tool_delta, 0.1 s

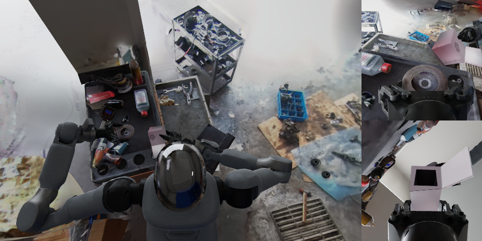R -114 1050 468, -93 -24 29, -7 -66 -75, 54. L -304 1051 474, 71 63 31, 45 -8 -89, 98. Camera 1198, -1 89 46, 100 1 0

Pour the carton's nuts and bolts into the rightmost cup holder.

R481478494505493517485 L500500500500500500486
